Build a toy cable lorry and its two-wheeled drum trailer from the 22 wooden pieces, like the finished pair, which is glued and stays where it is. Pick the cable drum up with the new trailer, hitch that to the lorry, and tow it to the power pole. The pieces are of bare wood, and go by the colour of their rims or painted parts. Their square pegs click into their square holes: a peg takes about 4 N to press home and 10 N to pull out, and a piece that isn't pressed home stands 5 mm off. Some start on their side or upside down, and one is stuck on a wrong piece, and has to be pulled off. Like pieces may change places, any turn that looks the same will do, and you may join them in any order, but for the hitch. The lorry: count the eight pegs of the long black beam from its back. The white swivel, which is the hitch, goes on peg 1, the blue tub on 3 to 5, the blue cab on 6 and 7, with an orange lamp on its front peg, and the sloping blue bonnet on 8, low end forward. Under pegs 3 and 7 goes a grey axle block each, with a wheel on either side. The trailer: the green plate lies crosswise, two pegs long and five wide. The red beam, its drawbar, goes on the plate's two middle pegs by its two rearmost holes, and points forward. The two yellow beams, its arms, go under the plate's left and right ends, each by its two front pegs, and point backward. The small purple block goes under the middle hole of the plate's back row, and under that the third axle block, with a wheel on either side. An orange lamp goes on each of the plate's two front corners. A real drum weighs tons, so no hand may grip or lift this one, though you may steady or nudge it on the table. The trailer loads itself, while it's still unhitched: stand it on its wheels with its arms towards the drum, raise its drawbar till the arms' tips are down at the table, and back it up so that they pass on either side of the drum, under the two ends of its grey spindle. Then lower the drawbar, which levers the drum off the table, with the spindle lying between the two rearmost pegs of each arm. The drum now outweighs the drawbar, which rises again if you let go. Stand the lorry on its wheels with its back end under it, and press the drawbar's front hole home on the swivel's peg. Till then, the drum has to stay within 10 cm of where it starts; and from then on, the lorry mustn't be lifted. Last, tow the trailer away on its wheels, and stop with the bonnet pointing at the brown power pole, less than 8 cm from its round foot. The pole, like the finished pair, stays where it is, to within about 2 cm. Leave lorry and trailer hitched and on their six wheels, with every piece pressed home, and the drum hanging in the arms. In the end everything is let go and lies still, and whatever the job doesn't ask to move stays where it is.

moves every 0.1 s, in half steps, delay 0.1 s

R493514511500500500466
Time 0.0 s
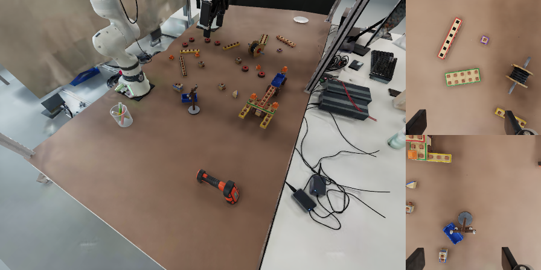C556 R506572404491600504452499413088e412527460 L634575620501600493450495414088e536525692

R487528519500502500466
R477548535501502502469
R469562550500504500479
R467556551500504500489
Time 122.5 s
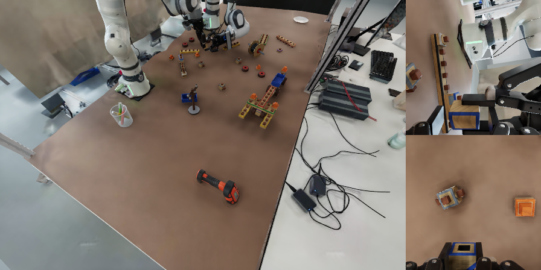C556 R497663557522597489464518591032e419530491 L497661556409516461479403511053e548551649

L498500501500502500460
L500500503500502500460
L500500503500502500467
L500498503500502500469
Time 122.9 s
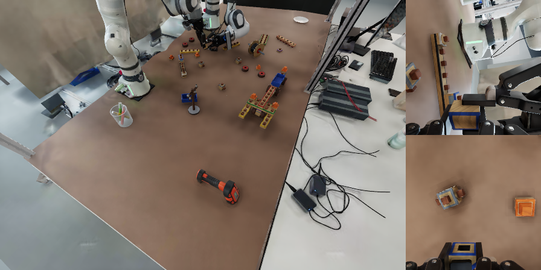C556 R497663557522597489464518591032e419530491 L497662556409516461479403511032e548551649

L500498503500502500469
L500498503500502500469
hold
hold
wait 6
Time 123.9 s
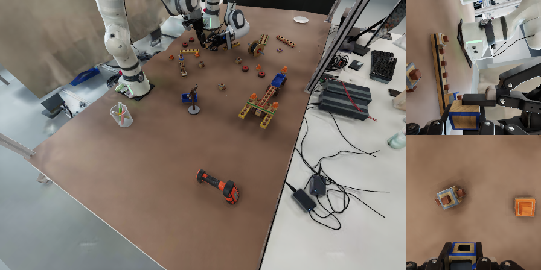C556 R497663557522597489464518591032e419530491 L497662557409516461478403511032e548551649

R500500503
L501498502
R500500503500500500516
R498500501500500500516
R498500501500500500516
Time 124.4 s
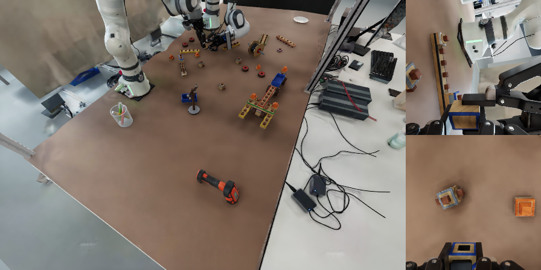C556 R497663557522597489464518592036e419530491 L497661557409516462478403511032e548551649

R498500501500500500508
L503500497
hold
hold
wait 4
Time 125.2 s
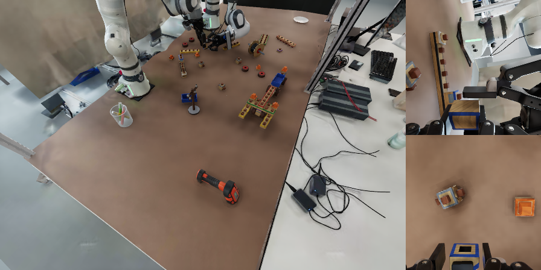C556 R497663557522597490464518592047e419530491 L497661557409516462479403511032e548551649

R495482504 L502508496
R491468505 L503514495
R491464505 L503516495
R491460502 L503520495
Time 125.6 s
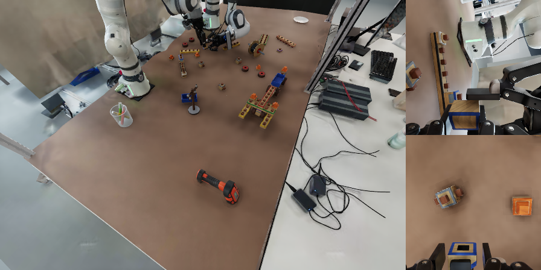C556 R496661558522597491464517592047e418530491 L497662557409516462479403511032e548551649

R489462496 L502520496
R488468492 L502520496
R488472489494500502500 L502520496
R488474489494500502500 L502518496
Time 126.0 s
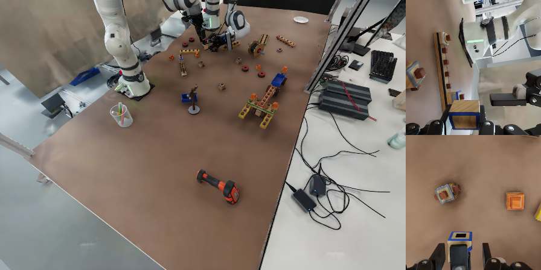C556 R496656560523597492464516592047e414528490 L498663557409516461479403510032e549552648

R490476488494500502500 L500518497
R490476488494500502500 L500518497
R490478488494500502500 L500516497
R490484488494502502500 L500514497
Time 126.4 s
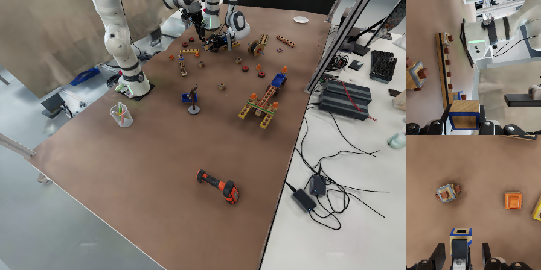C556 R495653560522597492463516592047e412528490 L498664556409515461479403509032e549553647

R493488488493502501500 L499512498
R494494487493502501500 L499512498
R494496487494500502500 L497510500
R495496488 L497510500
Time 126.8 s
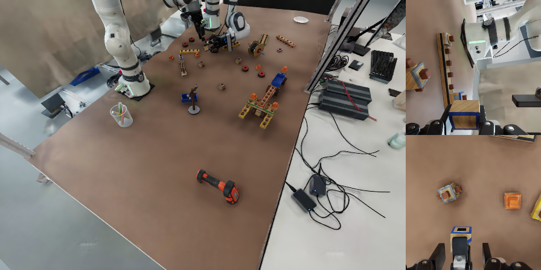C556 R495652560522597492464516592047e411527490 L498665556409515461480403509032e550554647

R495496488 L497508500
R497496490 L498506501
R499496493 L498504501
R502496496
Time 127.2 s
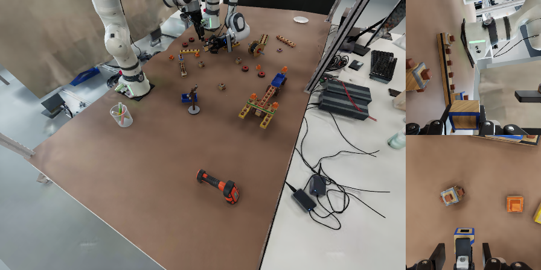C556 R494652559522597490463518591047e411527490 L498666556409515461479403511032e550554646

hold
hold
hold
hold
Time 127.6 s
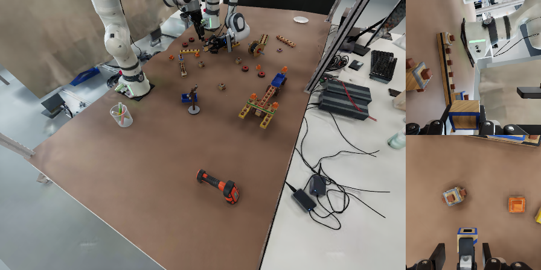C556 R494652558522597489463518591047e410527489 L498666556409515461479403511032e550554646

hold
hold
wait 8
R499504490500506500478
R498506478502512499478
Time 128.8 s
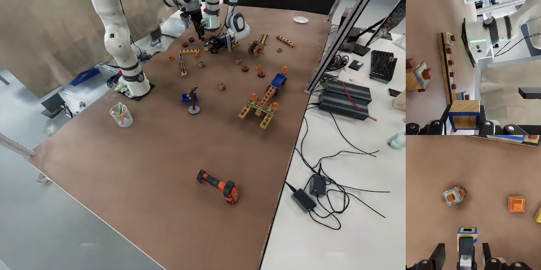C556 R494652558521597490464518591044e410527489 L498666556409516461479403511032e550554646

R497510456502524499481
R495514434502536499491
R489516412502546496500
R487516397502552496500
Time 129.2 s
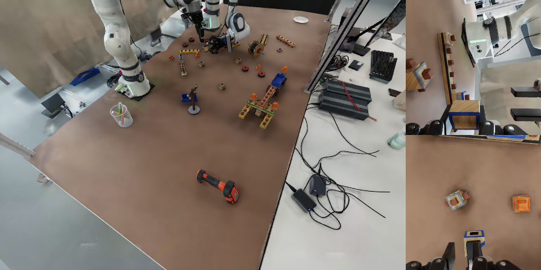C556 R495653552519597488475517595025e410527488 L498666556409516461479403511032e550554646

R486510418501540494500
R485508416502542493500
R485508413504546492500
R485506429504538492500
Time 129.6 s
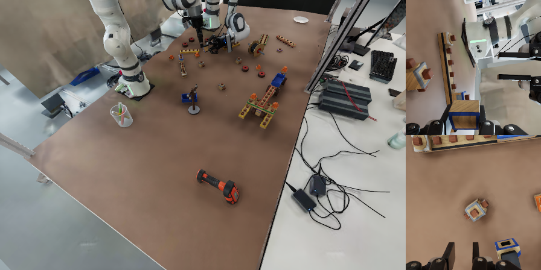C556 R494655542516597484492517598025e407526487 L498666556409516461479403511032e550554646

R489508421502540490500 L494500502501498494490
R489512415504544489500 L487502503504498489490
R490510432504538489500 L485500504502498490490
R492512425504540489500 L472500510507498484490
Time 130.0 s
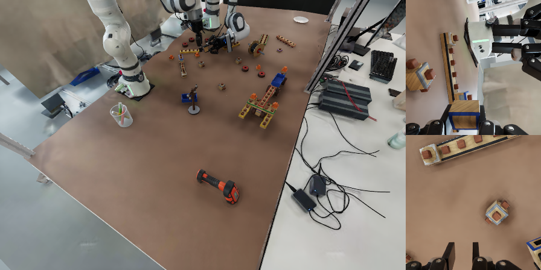C556 R493657531514597481510518598025e404525485 L498667556410519462476404511032e549554647

R496512420504544489500 L465500514510498478490
R496510436504536489500 L471500512510496481490
R499512428503540487500 L460498515514496476490
R501512421503544487500 L454500517516494469490
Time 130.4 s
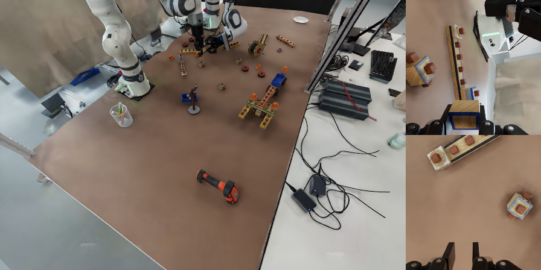C556 R492659519512597478530517594025e403524484 L493669557412531464464407508032e543549648

R500510435503536487500 L463498515515494474490
R505512425501538486500 L456498519515494472490
R507512418500542484500 L453500521517494467490
R506510432498534486500 L464502520514492473490
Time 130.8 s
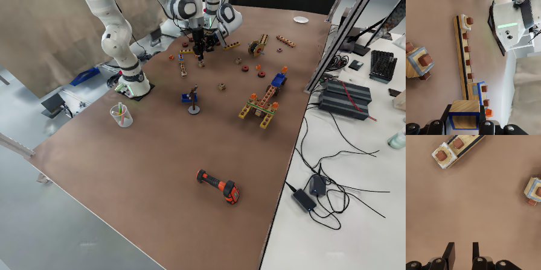C556 R493661509509597476548516586025e403524482 L487670559419548467449414502032e535543652

R505512425498538486500 L455502522515494472490
R506514420500542484500 L452504524517494467490
R503512435498534486500 L464504522515494474490
R502512425497536484500 L458506525517496470490
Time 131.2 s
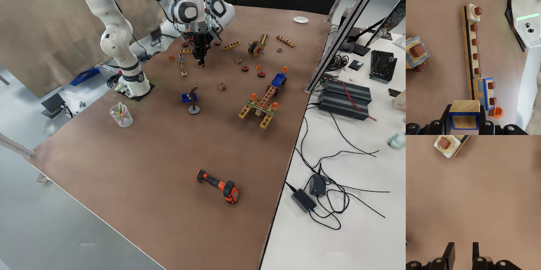C556 R494662500507596474562516577025e403524481 L481670560427561468437423497032e527539655

R499514420497542484500 L456510529519498466490
R499512436497534484500 L468510524515498472490
R495514429497536484500 L459510526517498470490
R493516423497540481500 L456512529519498466490
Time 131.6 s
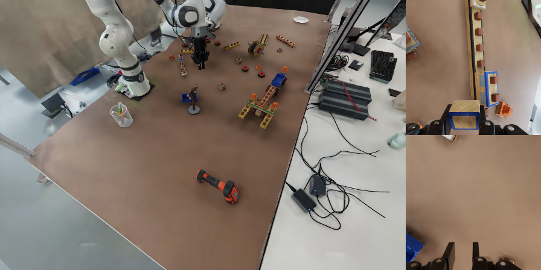C556 R494664490505596471575515564025e404524480 L474671562439574472425435492032e520537657

R494512437497532484500 L468512524517498473490
R491514430499536483500 L462514526517496470490
R487514422497540481500 L463516528519496466490
R490512438497532484500 L476518525515496472490
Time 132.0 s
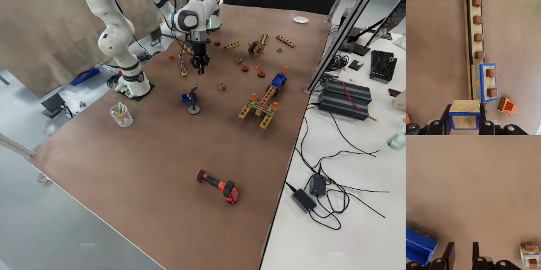C556 R493666478504595468587512548025e404524478 L467672564453586479414450488032e513536659

R485514429497536484500 L468518527516496469490
R484514425497540481500 L465520527517496465490
R487512441497532484500 L478518524515494472490
R483512439496532483500 L468518524517494467490
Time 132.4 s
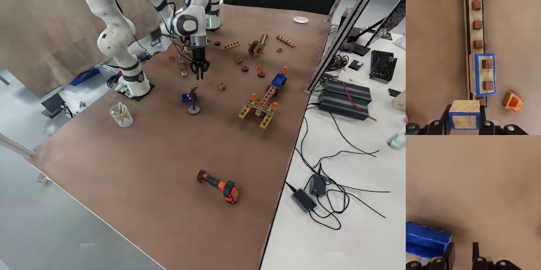C556 R491667469502594466594510533025e404524477 L461673567467593484408464486032e507536660

R480514441496532483500 L467518523519494466490
R484512456497526484500 L477518519518496472490
R481514459497524484500 L474520516520496471490
R482514463498522486500 L479526515520496471490
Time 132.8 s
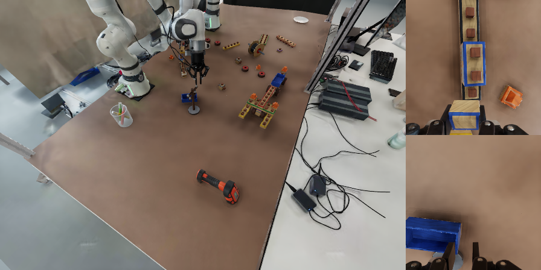C556 R488669459501593463598506518025e404524475 L454672570482598488403480484032e500536663

R483512470498518486500 L488530510519496473490
R486518477500514487500 L490538501518496475490
R492520484501508489500 L496544495516496479490
R494522490501506492500 L501546492515496480490
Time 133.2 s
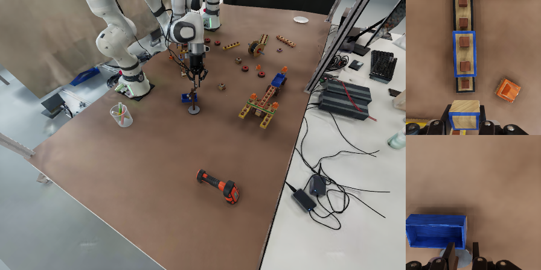C556 R487670455500593462599504510025e405524475 L450673571493600493402492483032e495537662

R496522495501504492500 L505544493513496484490
R499520498502504493500 L509542492513496487490
R500516503502502493500 L514540491509496489490
R500512503502502493500 L517540489508496491490
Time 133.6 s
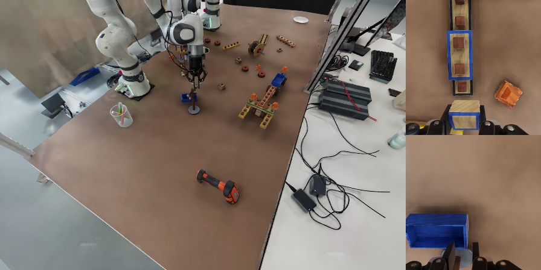C556 R486671454500592462600503509025e405524474 L449675570496600495402495483032e493540660

R501510502502502493500 L518540490509498492490
R501510502502502493500 L515534493508498494490
R498510501502500493500 L515530496508498494490
R497508503 L514526498508498494490
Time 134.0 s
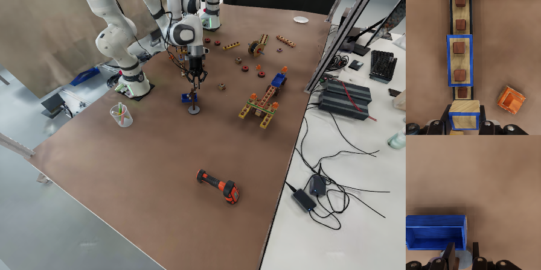C556 R486672454502593462600501508025e406524474 L449678569497600496402496482032e492541658

R497504503 L516524500508498494490
L514524501508498494490
L515524503508498494490
L513522500506498495490
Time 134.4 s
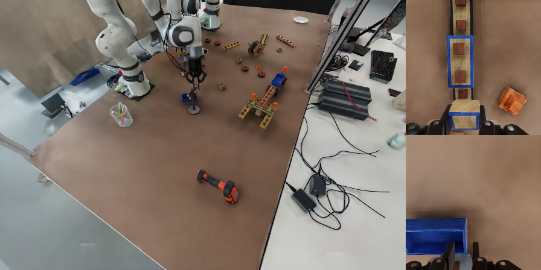C556 R486673454503593463600500508025e406524474 L450678569498600497402497482032e491542658

L507516499505498496490
L504508499
hold
L500496500
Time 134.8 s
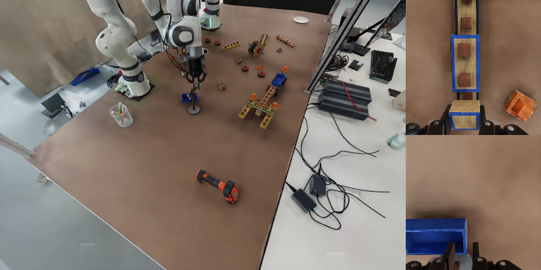C556 R486673454503593463600500509025e406524474 L451681569500600499402500481032e490544656

L501494502
L500496503
L501496504
L501496504
L501496504
L501496504
L501496504
L501496504
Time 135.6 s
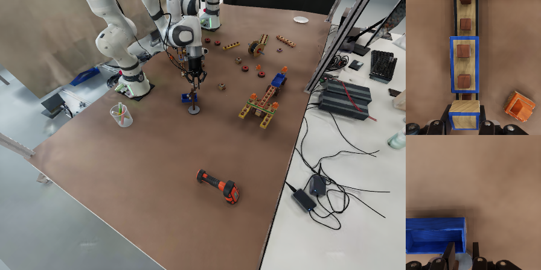C556 R486673454504593463600499509025e406524474 L451681568500600499402500481032e490544656

L501496504
L501496504
L501498504
L501500504
L501500504
L501502504
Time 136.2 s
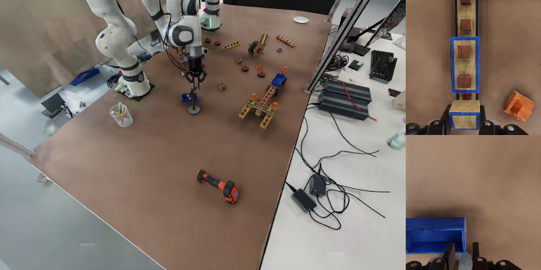C556 R486673454504593463600499509025e406524474 L451681568500600499402500481032e490544656

hold
hold
hold
hold
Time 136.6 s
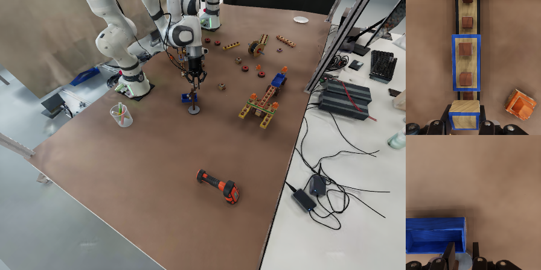C556 R486673454504593463600499509025e406524474 L451681569500600499402500481032e491543656

hold
L501502492
L500502484
L500504484
L499504480
L498506476
L496508477
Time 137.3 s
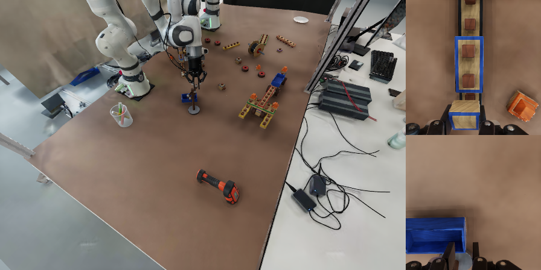C556 R486673454504593463600499509025e406524474 L452681569500600499402500481032e491543656

L495510478
L493512482
L493514482
L492514484
L493516482
L493516482
L493516482
L493518482
L493518482
L493516482
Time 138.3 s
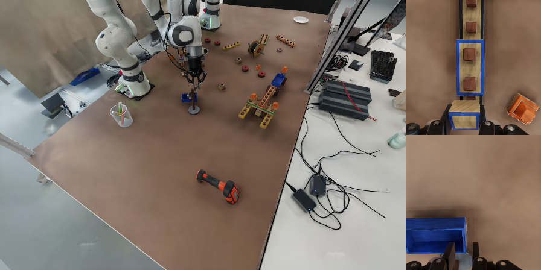C556 R486673454503593463600500509025e406524474 L452681568500600499402500480032e491544655

L493512485
L497508490
L498502494
L500500500
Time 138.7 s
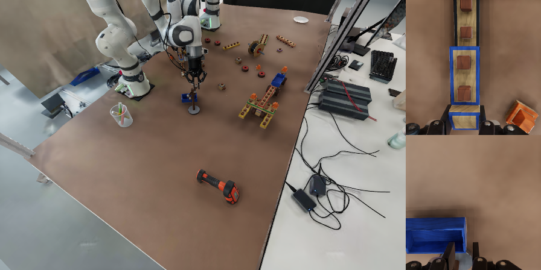C556 R486673454503593463600500509025e406524474 L451683566500600499402500481032e490546654

hold
L500498503
L500498503
L500498503
L500498503
L500498503
L500498503
L500498503
L500498503
L500498503
L500498503
L500498503
L500498503
L500498503
L500498503
L500498503
L500498503
L500498503
L500498503
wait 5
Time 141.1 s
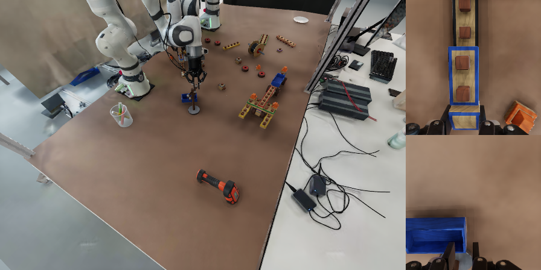C556 R486673454503593463600500509025e406524474 L451683566500600499402500481032e490546653

hold
hold
L500500497
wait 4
L500502497
hold
hold
hold
L499504498
L499504498
L499506498
L499506498
L499506498
L499508498
L500508500
L500510500
L500510500
L499510498
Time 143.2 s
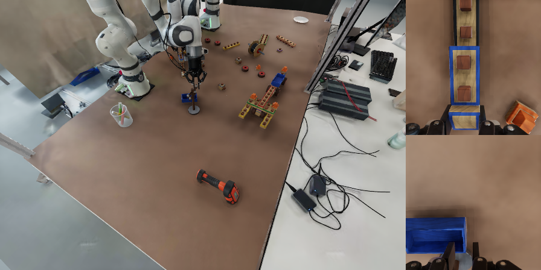C556 R486673454503593463600500509025e406524474 L451683566500600499402500481032e490546653

L499508498
L500508500
L500506500
L499504498
